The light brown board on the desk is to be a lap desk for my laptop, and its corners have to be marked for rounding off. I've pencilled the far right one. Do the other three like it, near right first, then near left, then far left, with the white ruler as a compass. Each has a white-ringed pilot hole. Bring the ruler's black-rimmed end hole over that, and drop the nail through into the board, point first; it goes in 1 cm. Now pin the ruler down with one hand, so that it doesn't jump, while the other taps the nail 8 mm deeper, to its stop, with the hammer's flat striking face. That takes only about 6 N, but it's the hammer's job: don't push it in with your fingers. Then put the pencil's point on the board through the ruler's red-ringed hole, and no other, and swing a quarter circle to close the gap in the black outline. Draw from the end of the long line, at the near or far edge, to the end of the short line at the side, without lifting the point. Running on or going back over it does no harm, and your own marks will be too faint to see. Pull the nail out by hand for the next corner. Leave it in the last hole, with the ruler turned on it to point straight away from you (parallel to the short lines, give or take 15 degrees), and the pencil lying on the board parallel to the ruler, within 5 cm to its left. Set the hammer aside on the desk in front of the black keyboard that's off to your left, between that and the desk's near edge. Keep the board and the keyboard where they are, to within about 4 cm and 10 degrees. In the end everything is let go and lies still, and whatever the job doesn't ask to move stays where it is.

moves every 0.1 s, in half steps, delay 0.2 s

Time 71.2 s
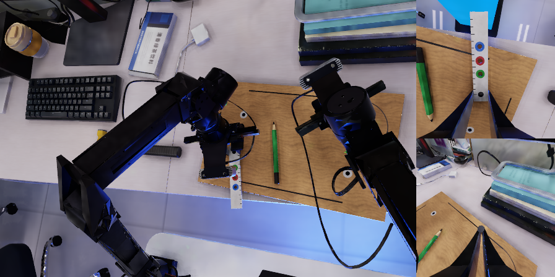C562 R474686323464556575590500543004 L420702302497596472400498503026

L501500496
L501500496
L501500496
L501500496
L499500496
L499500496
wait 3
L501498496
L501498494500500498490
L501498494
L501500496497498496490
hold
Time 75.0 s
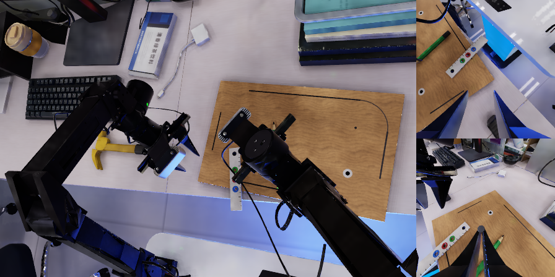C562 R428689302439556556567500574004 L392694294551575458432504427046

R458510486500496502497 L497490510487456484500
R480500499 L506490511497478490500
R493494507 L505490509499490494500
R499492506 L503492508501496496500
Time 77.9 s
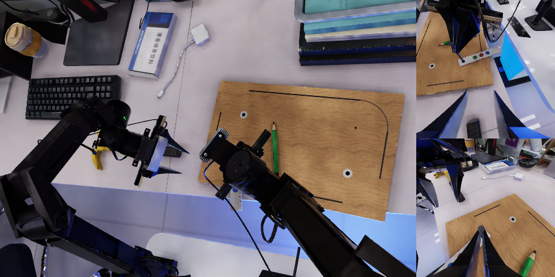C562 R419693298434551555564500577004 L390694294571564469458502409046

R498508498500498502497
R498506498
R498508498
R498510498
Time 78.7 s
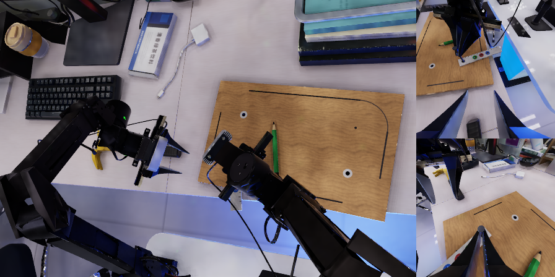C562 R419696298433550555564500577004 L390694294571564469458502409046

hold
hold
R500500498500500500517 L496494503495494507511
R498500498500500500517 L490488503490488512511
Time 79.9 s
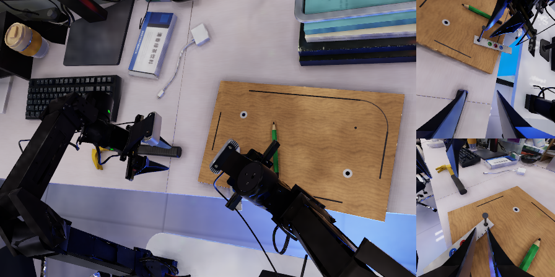C562 R422697290432551553562500579019 L379687295555580479520462410056

R486512458498494498500 L440498515472422545500
R488512475498496498500 L436500517476420544500
R493504493 L434502522480418543500
L432502522484416541500
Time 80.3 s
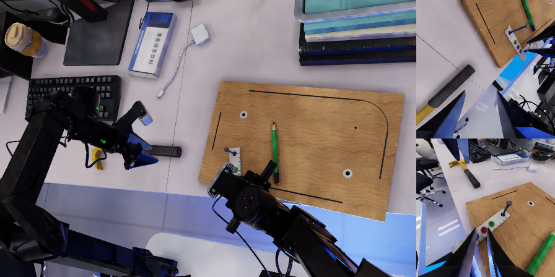C562 R420698281430552549557500582019 L370685296541590485568459439056

L432502522490416540500
L435502524492416540500
L435504524496414539500
L435506524499412536500
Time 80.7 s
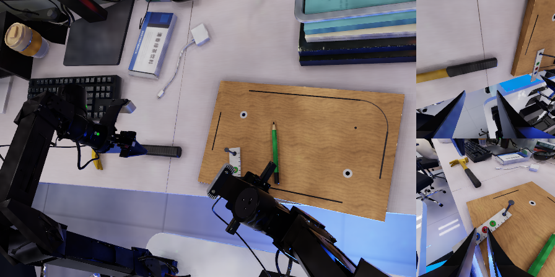C562 R420699281430553549557500582019 L361684298524597493596475486056

L437506523503412534500
L439508523505412534500
L442508521509410533500
L444508518511410533500
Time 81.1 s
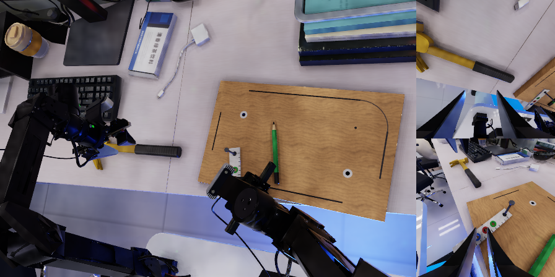C562 R419698281431553549558500582019 L353685302507600500592493538056

L448510518517410532500
L450510517519410532500
L452512517520414529500
L456516519522420527500
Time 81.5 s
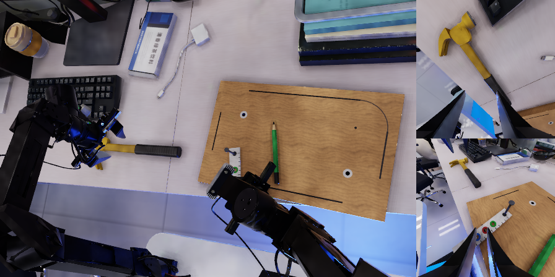C562 R419698281431553549558500582019 L347688304488599505559503580056

L466518515519440521500
L472514514515458518500
L479506511508478513500
L483502509505492509500
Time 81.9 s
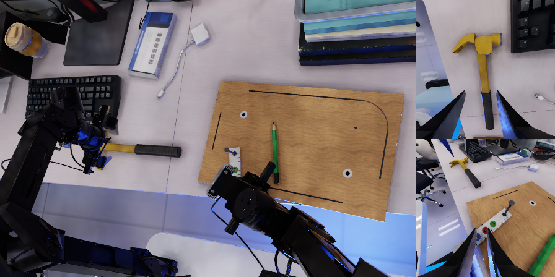C562 R419698281431553549558500582019 L343692307475597507524499597056

L487502506501498508500
L488500504501498508500
L488500504501498508500
L488500504501498508500
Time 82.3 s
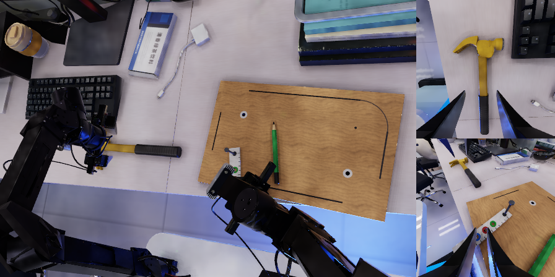C562 R419699281431553549558500582019 L343692308474596507521498598056

L492500503
L496500503
hold
hold
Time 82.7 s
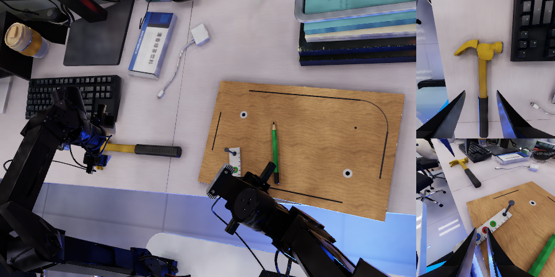C562 R419699281431553549558500582019 L342692308471595508520498598056

hold
hold
R500502500500500500481 L500510500
R500504500500500500481 L498522502
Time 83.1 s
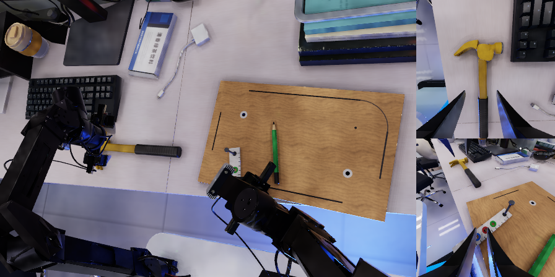C562 R420699281431553549558500582019 L341692308471595508520498598056

R500512500500500500493 L500542502
R500520500 L501554504
R500520500 L501554504
R500518500 L499548506
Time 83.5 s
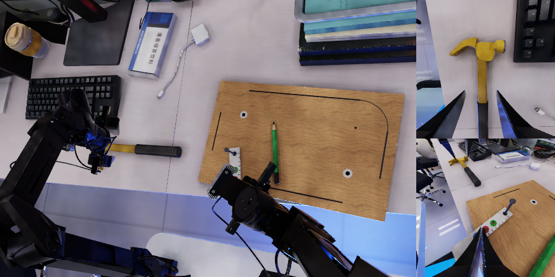C562 R419701281431553549558500582000 L342699308471595507520499598056

R500510500 L499530504
R500508500 L501518504
R502506500 L500506502
R504506499 L500504500
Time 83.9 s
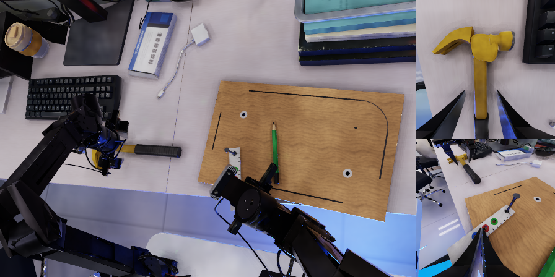C562 R419703281430552549558500582000 L341706309470595508520498598056

R504506497
R504506497
R504506497
R504506497
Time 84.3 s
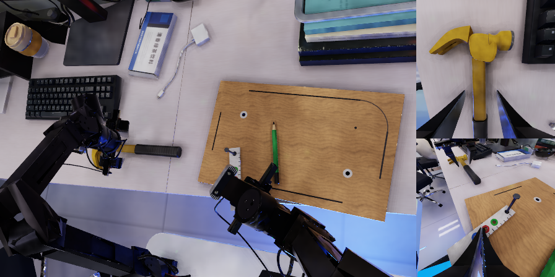C562 R419703281430552549558500582000 L341706309470595508520498598056

R502506498
R502506500
R502504500
R502504500
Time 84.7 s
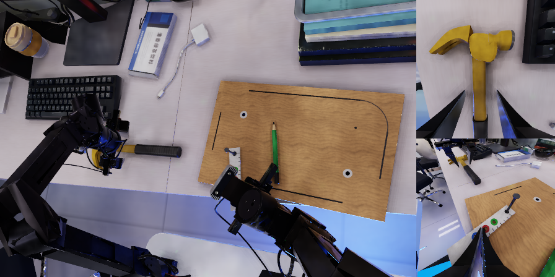C562 R419703281430552549558500582000 L342706309470595508520498598056

R502504500
R502504500
R502504500
R502504498
R502504498
R502504500
R502504500
R502504498
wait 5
L500500500500500500460
L500500500500500500460
L500500500500500500460
L500500500500500500477
L500500502500500500479
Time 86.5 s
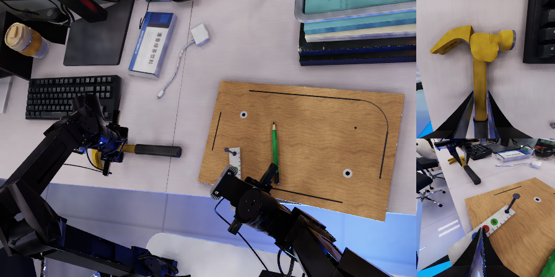C562 R419703281430552549558500582000 L341706309470595508520499598022

L500500502500500500479
L500500500500500500479
hold
L500488502
L502478502
L508454501504512497490
L515432504510524497490
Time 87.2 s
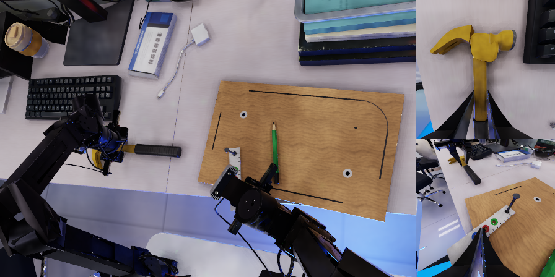C562 R419703281430552549558500582000 L342706308471595506520500598022

L520424509518542497490
L524434511520556499490
L530448510522564501490
L530452512525566502490
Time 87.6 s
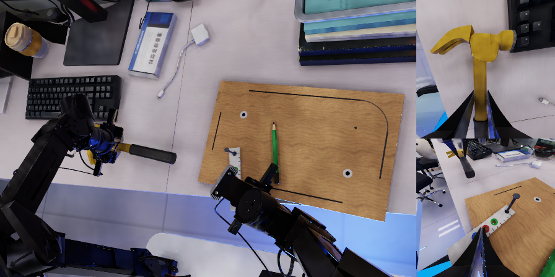C562 R419703281430552549558500582000 L345696307476595518540493591022

L533452517529566504490
L535450521531568508490
L539452521532566510490
L541450520534566513490
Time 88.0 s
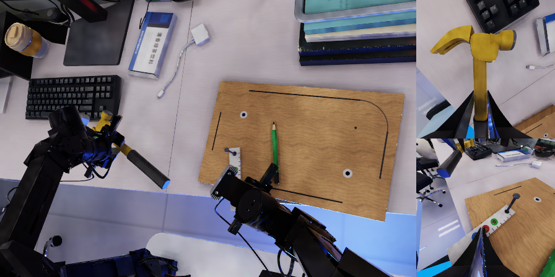C562 R419703281430552549558500582000 L351690305487592537572483567022

L546450522537566515490
L548448525537566517490
L550448527539564519490
L552448525541564518490
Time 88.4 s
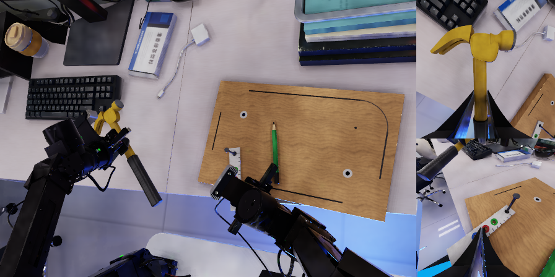C562 R419703281430552549558500582000 L357686304499585553593482532022

L554448524543562520490
L554446524546562522490
L556444524548562525490
L556442524548560527490
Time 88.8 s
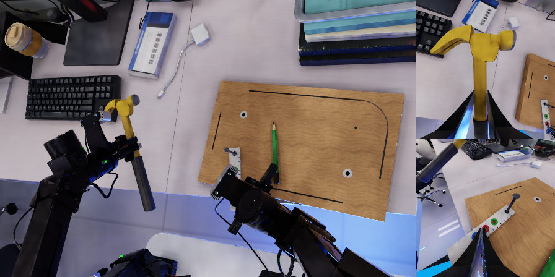C562 R419703281430552549558500582000 L364682304512575565599490494022

L556444524550558527490
L556444524552558527490
L556442524555556528490
L558440522555556530490
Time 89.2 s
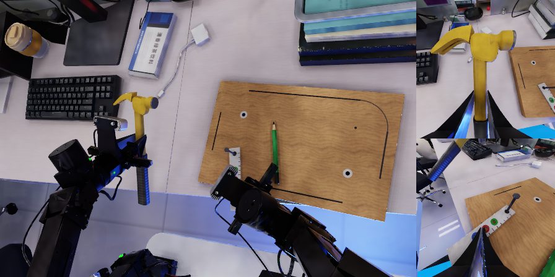C562 R419703281430552549558500582000 L372680305524564573592509461022

L558440522557554532490
L556440520559552532490
L553442518561550531490
L553440517563550533490
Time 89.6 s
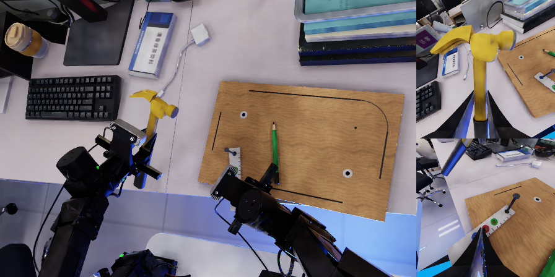C562 R419703281430552549558500582000 L379678306537552577572536441022

L553440517566550535490
L551438515568548535490
L548442513570546534490
L546444511570544534490
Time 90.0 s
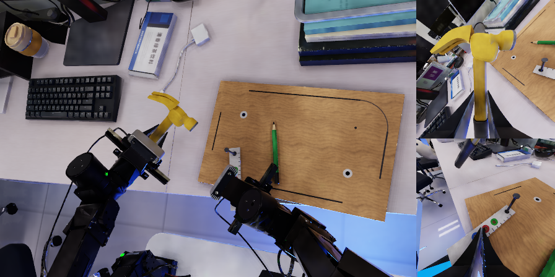C562 R419703281430552549558500582000 L386676308549540577546564438022

L544446510572542534490
L542444508574542534490
L539446506574540536490
L537448505576538535490
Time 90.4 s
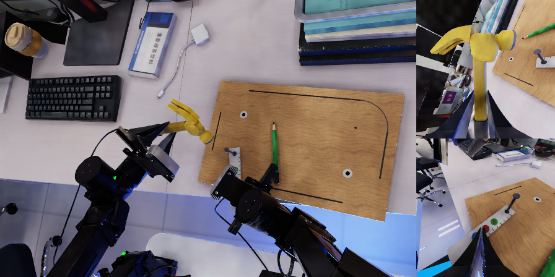C562 R419703281430552549558500582000 L392675310560529574518586452022

L535456503576536533490
L535464501573534532490
L528466500562526523490
L524466499549520515490
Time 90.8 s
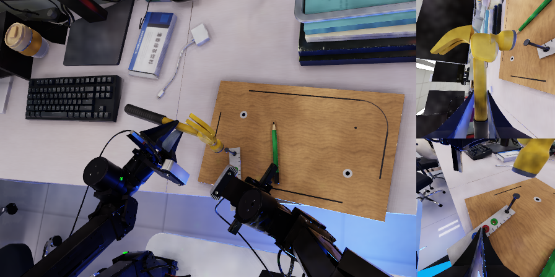C562 R419703281430552549558500582000 L397676312570520569493598479022

L516462500536512509490
L512460500527508504490
L508462499523508503490
L508464499521506503490
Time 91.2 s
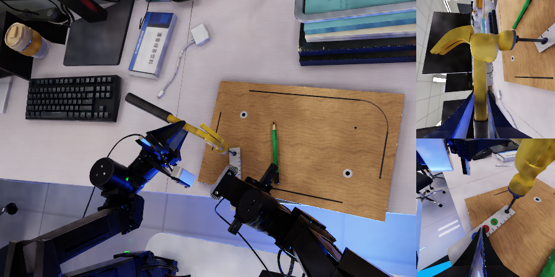C562 R419703281430552549558500582000 L399675312573515567486599492022

L506464499520506501490
L506466501520506501490
L506470501516504502490
L502482502510502501490
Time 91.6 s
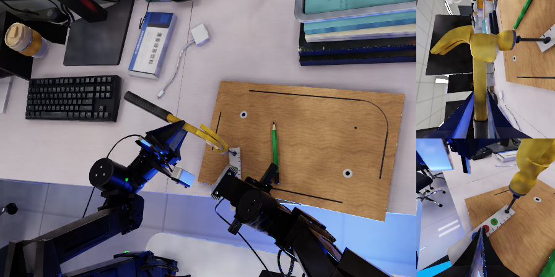C562 R419703281430552549558500582000 L399673312574512566486599497022

L500490502
L500494502
hold
hold
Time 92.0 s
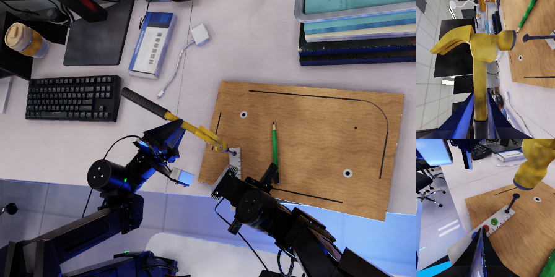C562 R419703281430552549558500582000 L400671312575510566485599502022

hold
L500534500
L500568500
L499520496
L499444496
L499490496
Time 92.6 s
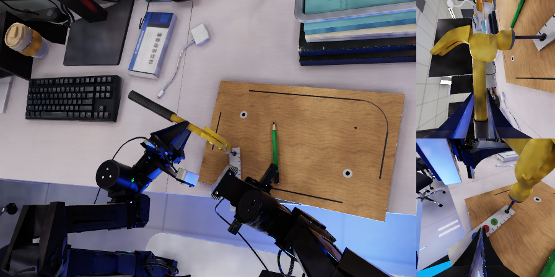C562 R419703281430552549558500582000 L400677312575510566486599500022

L498572498494500501490
L497540496488498502490
L499438496
L499484496
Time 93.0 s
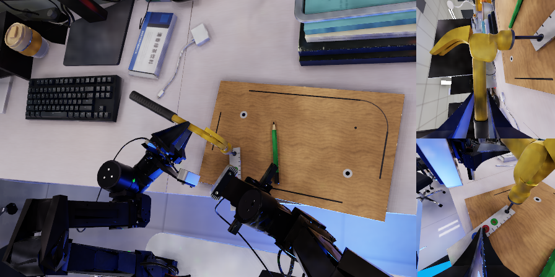C562 R419703281430552549558500582000 L400679312575511566486599500023

L500584498494500501490
L499594494486498498490
L499518496
L501458494505500503477
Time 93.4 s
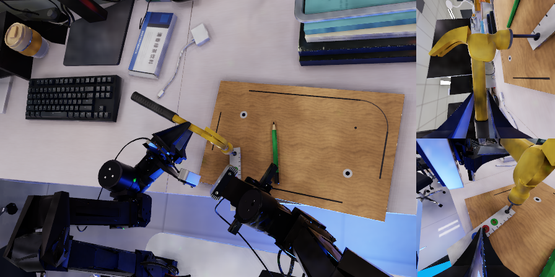C562 R419703281430552549558500582000 L399681313575510566487599500024

L499416496500500502477
L499438496498500502477
L499496496490500501490
L499530496484500500490
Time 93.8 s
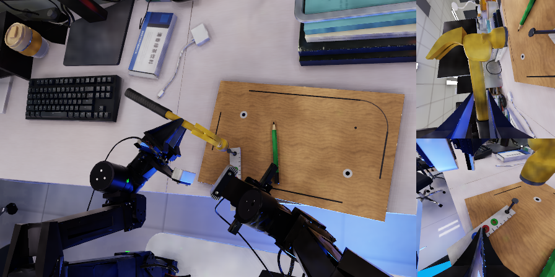C562 R419703281430552549558500582000 L400667312575505566485598509024

L498514498492498499490
L498506498
L498506500
L498504500
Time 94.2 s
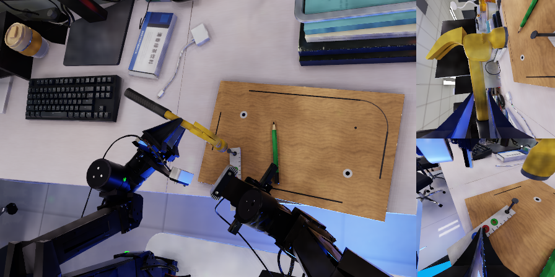C562 R419703281430552549558500582000 L400670312575509566485599503024

hold
hold
hold
hold
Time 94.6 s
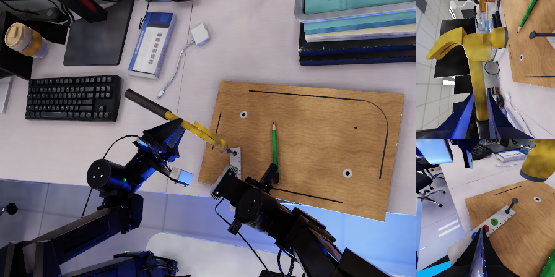C562 R419703281430552549558500582000 L400671312575510566485599502024

hold
R508492499500500500528 L496490501496498499490
R518484499500500500528 L494482499491496495490
R544470500502500502519 L488474502478490485490
R565456503505500505500 L482474505465484479490
R578448509509500509500 L477482505454478472490
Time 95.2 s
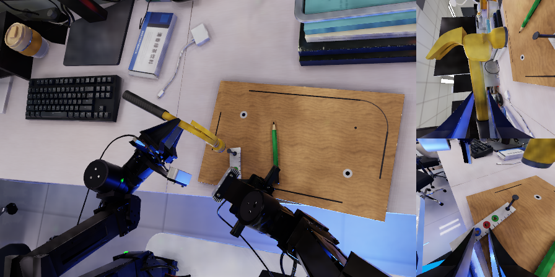C562 R424703279431555547557501582027 L398668311573511567489599496024

R574438509514498514500 L476494503447474469490
R576440509514496516500 L474502502444472466490
R576440509516496516500 L474502502446472465490
R576444509516496516500 L472502502450472465490
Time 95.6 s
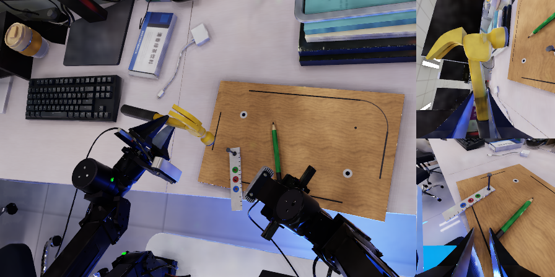C562 R444701278433557548559502581027 L394666311564520574509594467024

R578448509518496515500 L470502502452470465490
R574452509518494514500 L468504503454468464490
R572454510518494514500 L466504503454466464490
R548456511518492512500 L464506503456464464490
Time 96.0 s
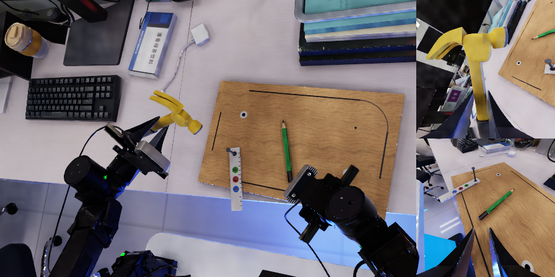C562 R462699277432554549560503580027 L388668310554531579536576445024

R528460512518492510500 L464508501456464464490
R504460514518494510500 L462510502458462464490
R494462515517496508500 L462512502460462463490
R488460516517496508500 L460514502461460465490
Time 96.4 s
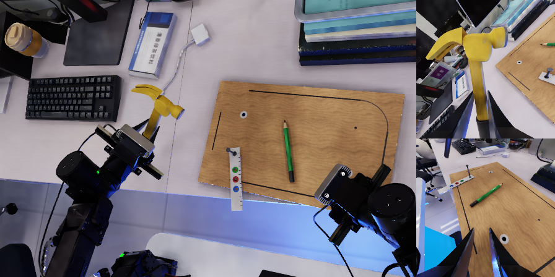C562 R472699276431553549560504580027 L381671309542543580564549441024

R488460518517496508500 L460516500461458465490
R486460518517496508500 L458518500463456467490
R486462518517496508500 L458522500463454467490
R490466516515496508500 L457524498465452467490
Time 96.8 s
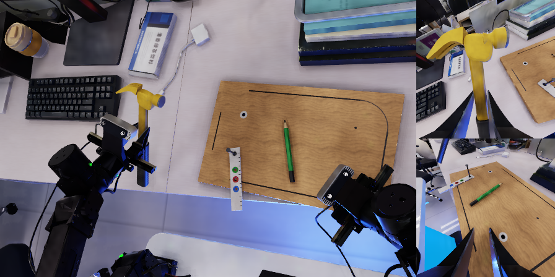C562 R472698276430552549559504581027 L374674308529555578586521453024

R494478511511498504500 L457524498465452469490
R495488505506498501500 L457526498467450468490
R499494504 L457526498467448470490
R501498504 L457528498468446472490
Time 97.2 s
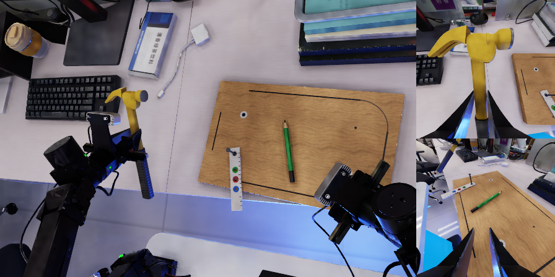C562 R470694278428547551558500582027 L367678308517566573597500477023

L455530496470446474490
L457532494470444476490
L459534494470442476490
L459534494471440480490
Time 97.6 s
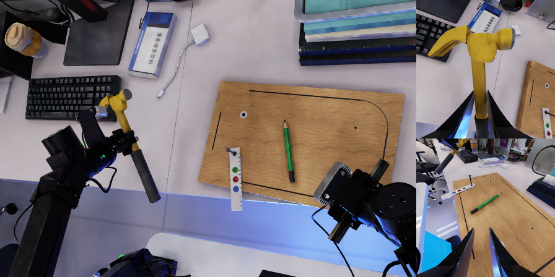C562 R470694278428546551557499582027 L359684308503578562597484517023

L458536492471440482490
L460536490473438484490
L462536487474436486490
L466536487474434488490
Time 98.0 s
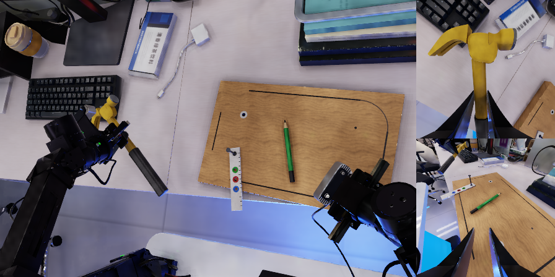C562 R470694278428546551558499582027 L352689309490587548583480553022

L467536485473434492490
L471536482473434496490
L473536480473434498490
L475542479476440500490
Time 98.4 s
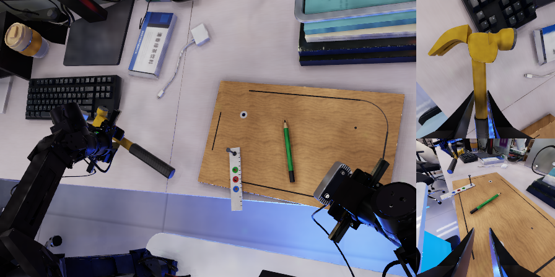C562 R470694278428546551558499582027 L347694310480592533558484580022

L476546477478444501490
L484544476480462503490
L491540477484476502490
L497526480488490502490
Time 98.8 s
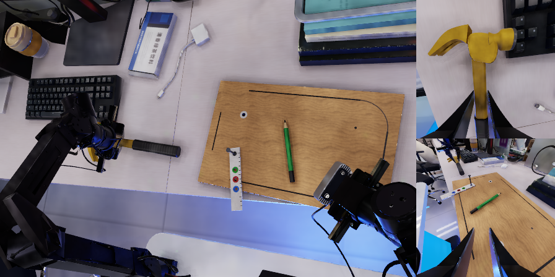C562 R470694278428546551558499582027 L342703311472595514525493597022

L497516482490494503490
L497510480490496503490
L497508478490498503490
L497508478490498501490
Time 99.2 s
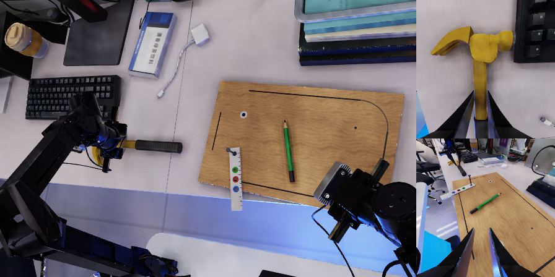C562 R470694278428546551558499582027 L342705312472595512521494597022

L497508478490498501490
L499508478490498501490
L499508478490498501490
L499508478490498501490
L499508480490498501490
L499506482490498501490
L502504486492500501490
L503502492
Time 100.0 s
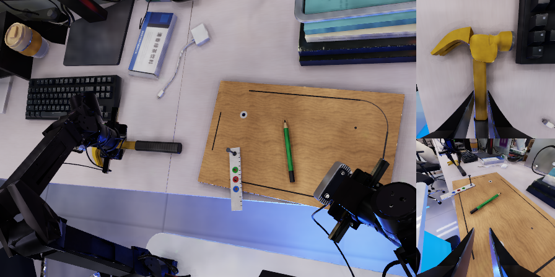C562 R470694278428546551558499582027 L341706310470595510520496598022

hold
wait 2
L502502498500500498519
L502502498500500498519
L502498500500500498516
